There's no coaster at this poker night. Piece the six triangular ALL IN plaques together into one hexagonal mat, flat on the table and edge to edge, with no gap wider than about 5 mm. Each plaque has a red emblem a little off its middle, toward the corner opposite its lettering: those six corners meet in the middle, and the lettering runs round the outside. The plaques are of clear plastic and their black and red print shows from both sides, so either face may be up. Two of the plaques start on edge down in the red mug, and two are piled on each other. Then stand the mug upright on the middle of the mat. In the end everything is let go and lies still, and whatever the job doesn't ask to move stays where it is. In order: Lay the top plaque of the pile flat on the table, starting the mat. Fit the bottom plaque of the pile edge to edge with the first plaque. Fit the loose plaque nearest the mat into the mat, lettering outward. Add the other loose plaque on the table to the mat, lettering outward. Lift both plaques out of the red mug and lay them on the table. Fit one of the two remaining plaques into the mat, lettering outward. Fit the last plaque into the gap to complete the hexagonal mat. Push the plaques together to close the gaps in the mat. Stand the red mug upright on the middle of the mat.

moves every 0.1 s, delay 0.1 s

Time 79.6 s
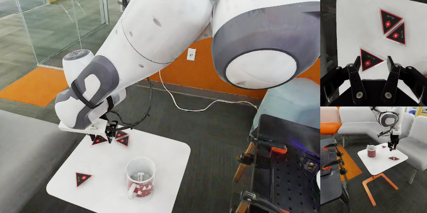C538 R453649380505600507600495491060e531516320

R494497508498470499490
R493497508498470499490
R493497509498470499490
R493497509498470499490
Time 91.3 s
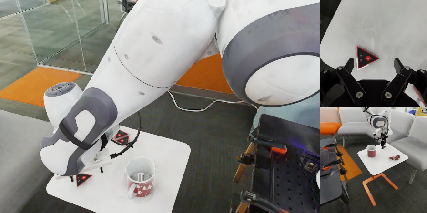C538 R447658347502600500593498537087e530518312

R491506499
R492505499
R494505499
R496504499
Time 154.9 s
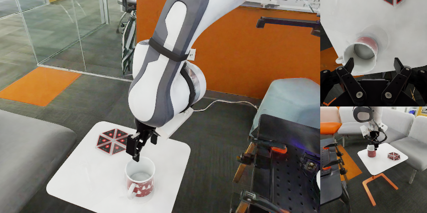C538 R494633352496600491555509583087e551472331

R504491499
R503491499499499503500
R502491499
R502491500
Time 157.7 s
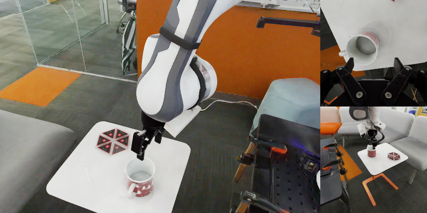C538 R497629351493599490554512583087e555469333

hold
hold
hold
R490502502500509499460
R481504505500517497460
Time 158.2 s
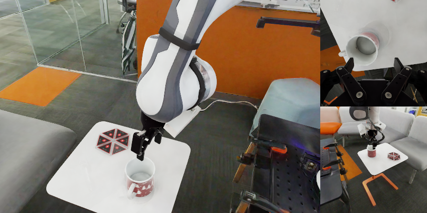C538 R496629351493599490555512583086e554469332

R473507507500524496460
R468509507500526495460
R467511507500528495462
R467512509500529495472
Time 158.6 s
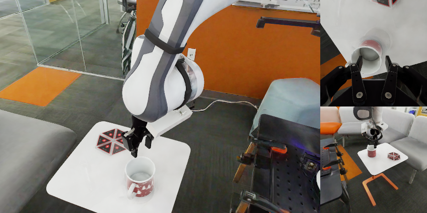C538 R489630353493599491571511570048e551472329

R468512510500529495482
R468512511500529495493
R467512511501529496500
R467512511501529496500
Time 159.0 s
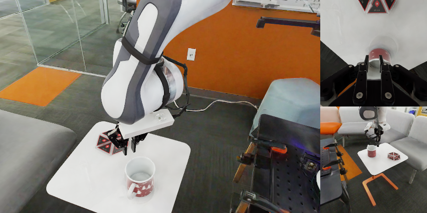C538 R478633355495600493589508544026e544479324

R467512511501530496500
R467512511501530495500
R467512511501530495500
R467512511502529496500
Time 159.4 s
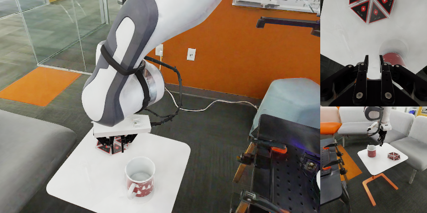C538 R470635357496600494598505521026e540485320

R467512512502529496500
R467513512502529496500
R467513512502530496500
R467512513502530496500
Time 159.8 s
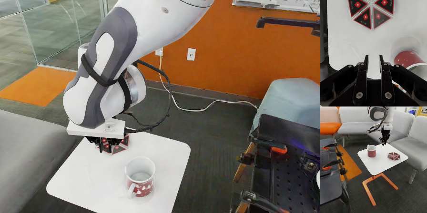C538 R459638359497600496599502490026e535494317

R466514513502530496500
R466515513502530497500
R471527512502525497500
R477539511502521497500
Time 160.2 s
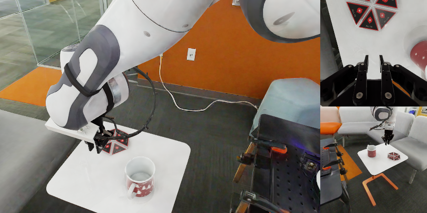C538 R451640361498600498594501466026e533503315

R485537509502514497500
R491537508502509498500
R494534508501506499500
R496523508501505499500
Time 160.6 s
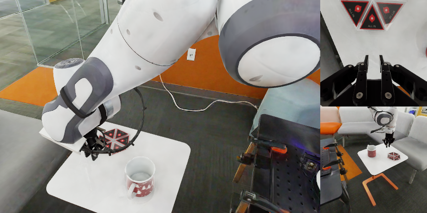C538 R447652362500600499589500455026e530515316

R498517511500504499500
R500514513500504500500
R502510515500504500500
R504507516500503500500
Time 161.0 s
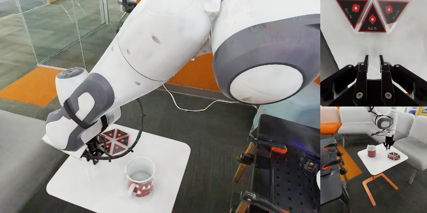C538 R448657363500600500589500454026e530521317

R502504513
R502502513
R502501512
R502501512
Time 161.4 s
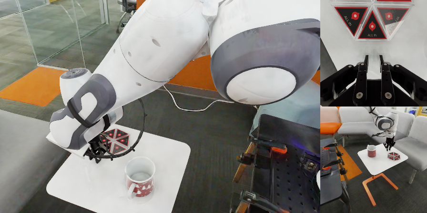C538 R449658366500600500588500453026e530522318

R503502513
R504502514
R504502513
R503501511
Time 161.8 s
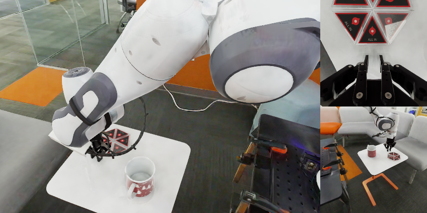C538 R449658368501600500588499452026e530522319

R501501508
R500501506
R500501505
R500501505
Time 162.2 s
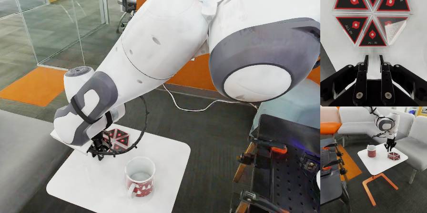C538 R450659369501600500588499452026e530522320

R500500505
R500500504
R499500502
hold
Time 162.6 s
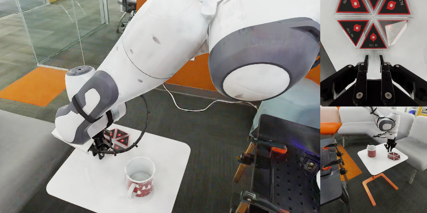C538 R450659370500600500588500452026e530522321

R499501498
hold
hold
hold
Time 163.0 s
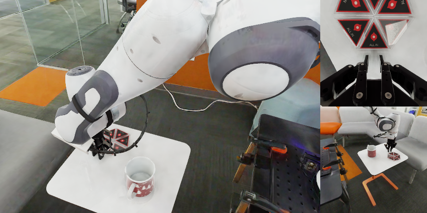C538 R450659370500600500588500452026e530522321

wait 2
R501499502
R501499503
R502499504
R502499504
R502499504
R503499503
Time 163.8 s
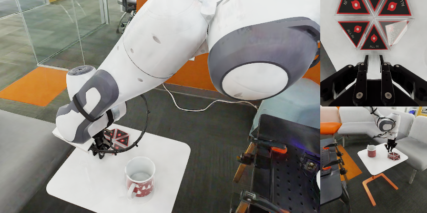C538 R450659371500600500588500452026e530522321

R503499503
R503499503
R503499503
R503499503
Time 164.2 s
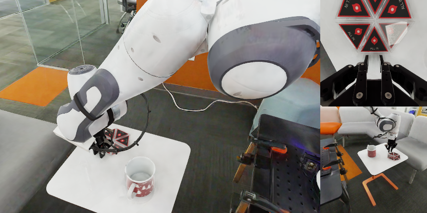C538 R451659372500600500588500452026e531522322

R504499503
R504499503
R504499503
R504499503
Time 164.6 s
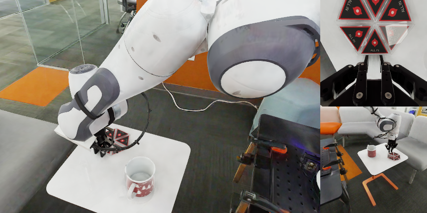C538 R451659373500600500588500452026e531522322

R504499503
R505499503
R504499502
R504499501
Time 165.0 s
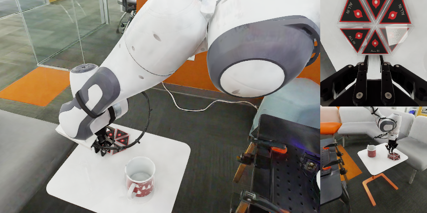C538 R451659374500600500588500452026e531522323

R503499500
R503499500
R503499500
R503499500
R503499500
R503499499
R503499499
R503499499
R502499499
R501498499
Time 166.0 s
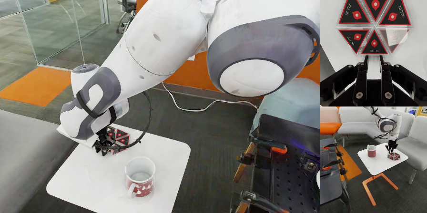C538 R452659375500600500588500452026e531522323

R500498498
R500497498
R500498498
R500498498
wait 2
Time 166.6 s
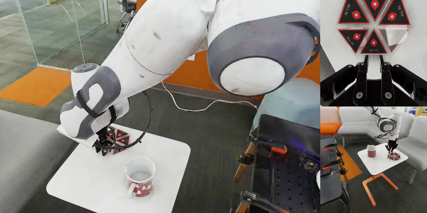C538 R452659374500600500588500452026e531522323

hold
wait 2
R498499497
R496498494
R494497490
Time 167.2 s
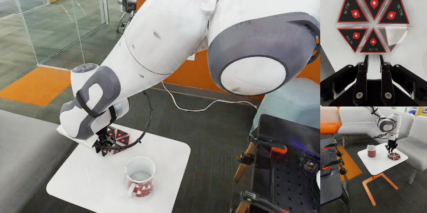C538 R452659373500600500588500452026e531521322

R493496488
R493496488
R493496488
R494497488500503499500
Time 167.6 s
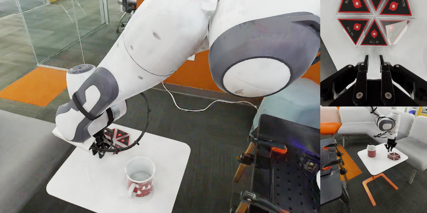C538 R450658370500600500589500454026e530521321

R494497488500504499500
R491492487500504499500
R487487487500503499500
R482478488500503498500
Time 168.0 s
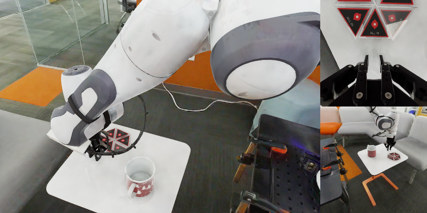C538 R447656366499600500589501454026e530520319

R479471490500503498500
R476467493501503498500
R474465495501503497500
R482476499502502497500
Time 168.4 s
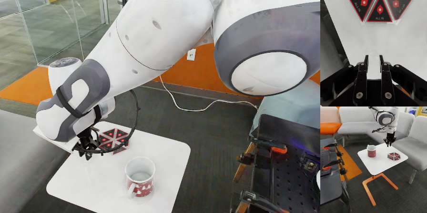C538 R440647361498600498588501453026e530517317

R490487502502502497500
R497498505502502497500
R501503506502502496500
R501503506503502496500
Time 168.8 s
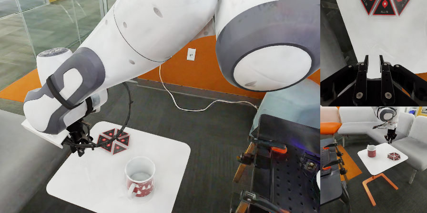C538 R438643360497600498588501453026e530516316

R500503506503502497500
R498503506502502498500
R497503504
R497503502
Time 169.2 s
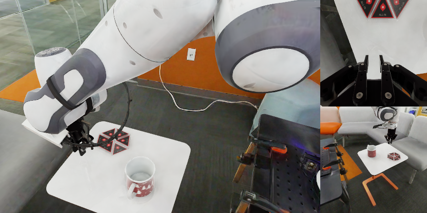C538 R439643361500600499588499452026e530517317

R497502501
R498501500
hold
hold
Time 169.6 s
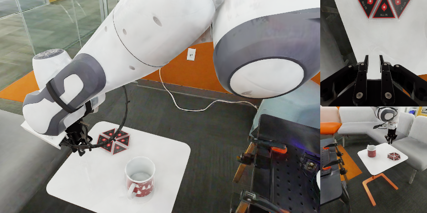C538 R438644362500600500587500452026e530518317

hold
hold
R509500512
R518501524
R526502535
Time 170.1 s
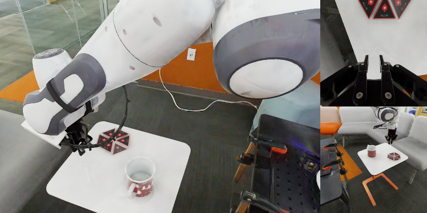C538 R438644364500600500587500451026e530518318

R524501529
R526500529
R526498528500497501500
R529498530499497502500
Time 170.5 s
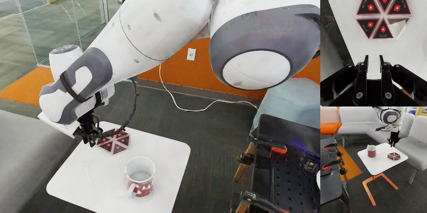C538 R445646375502600501586499450026e531518322

R524496521499497502500
R525496523499497502500
R526496524498498502500
R529496528498498503500
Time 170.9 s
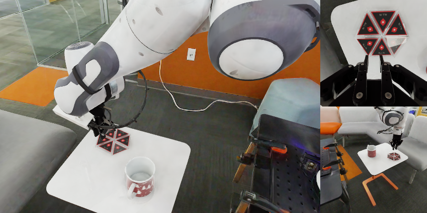C538 R452647385503600501587498451026e532517326

R524496521498498503500
R525496522498498503500
R525496522498498503500
R527497526498497503500
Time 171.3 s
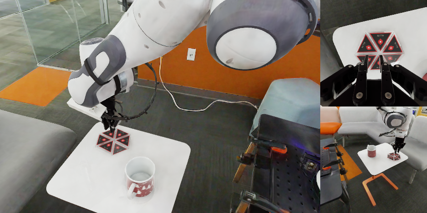C538 R459647395503600501587498451026e533516331

R522497518498498503500
R523497521498498503500
R524497522498498504500
R526497527498498504500
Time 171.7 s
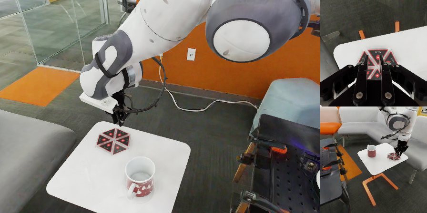C538 R465648403504600501587497451026e534515335

R521497519498498504500
R520504519498498503500
R519512517499498503500
R515514511499497504500
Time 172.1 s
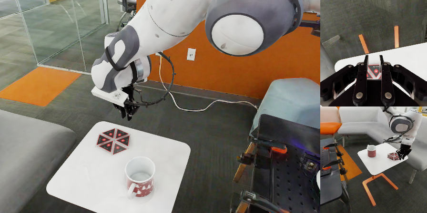C538 R472648412504600501587497451026e536516340

R509521505499497504500
R502526499499498504500
R496524493499498504500
R490522491500498504500
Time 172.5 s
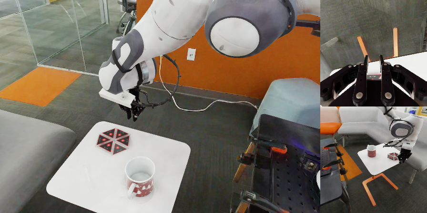C538 R476653415504600500587497451026e537518342

R487516489500498504500
R487511489500498504500
R488506492500499504500
R489504492500499504500
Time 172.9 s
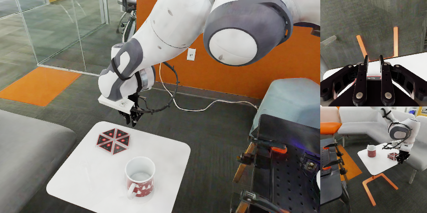C538 R475658412504600499588497453026e536521342

R490503491500500504500
R491503491500500503500
R491504490501500503500
R490504489501500503500
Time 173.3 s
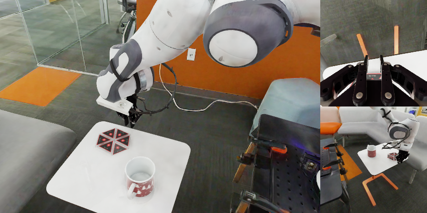C538 R474658411503600499588497453026e536521342

R491504490501501503500
R493504492501501503500
R495503495501501503500
R496503497501501503500
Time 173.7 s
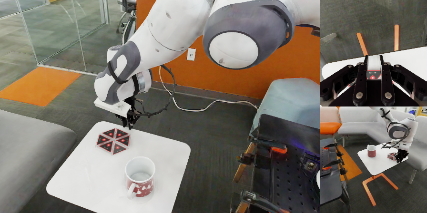C538 R472658409503600499589497454026e536522340

R496503497500501503500
R496502497500501503500
R497502497
R499502497
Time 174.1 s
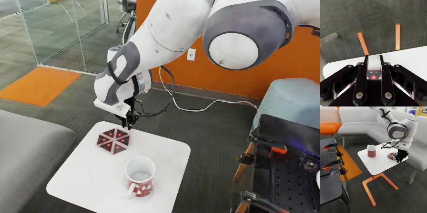C538 R471659408501600500588499452026e536522340

R501501498
R502500499
R502499499
R502498499
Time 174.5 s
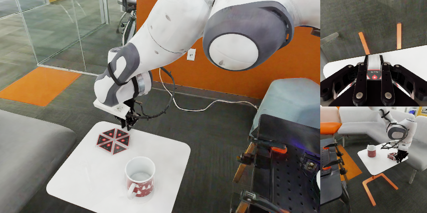C538 R471659408500600500588500452026e536522340

R502498499
R501498499
R501498499
R500497499
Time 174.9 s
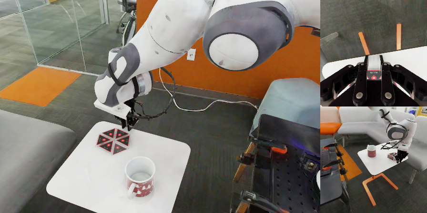C538 R471659408500600500588500453026e536522340

R500497499
R500497499
R500498499
hold
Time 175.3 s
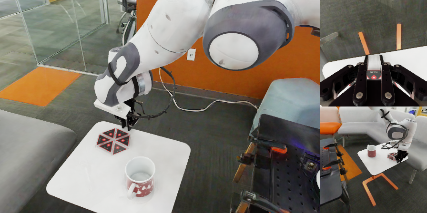C538 R471659408500600500588500453026e536522340

hold
hold
R500500498
R499500498
R499500497
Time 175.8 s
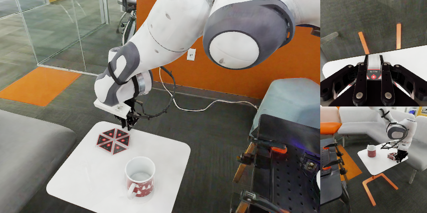C538 R471659408500600500588499453026e535522340

R498500497
R498500496
R498500496
R498500497
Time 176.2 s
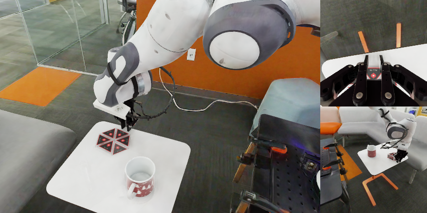C538 R471659407500600499589499453026e535521340

R498500497
R498500497
R498500497
R498500497
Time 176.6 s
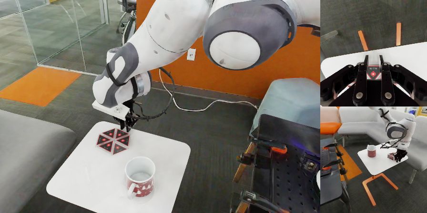C538 R470659406500600499589499454026e535521339

R498500497
R498500497
R498500497
R498500498
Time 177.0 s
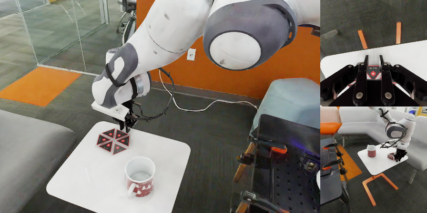C538 R470659405501600499589499454026e535521339

hold
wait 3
R501499504
R503498508
R506497512
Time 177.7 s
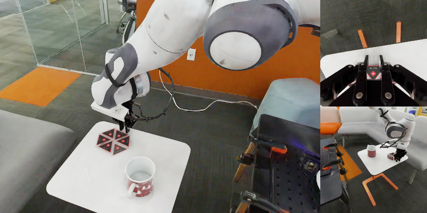C538 R469659404500600499589499454026e535521339

R508496516
R509496518
R509496518
R509495518
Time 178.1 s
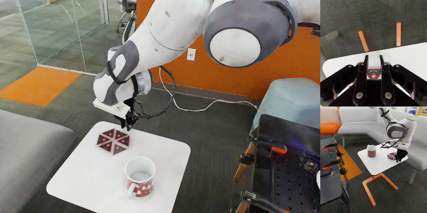C538 R471658407500600499588500452026e535520340

R510495518
R509484516
R509474515
R507463510
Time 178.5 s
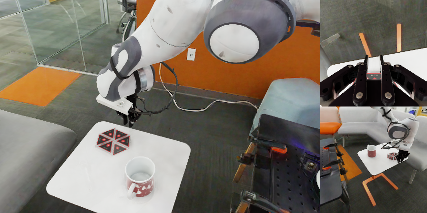C538 R473655412499600500587501451026e536518341

R506455506
R507465502499498498500
R508477499500497497500
R509490498500497497500
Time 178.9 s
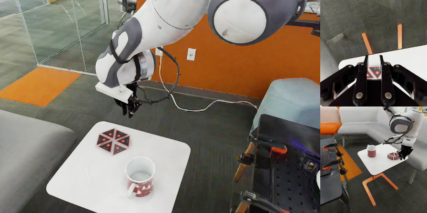C538 R472645414497600500587502450026e537512341

R510498499500497496500
R509501502500497496500
R507500504501497497500
R505499504501497498500
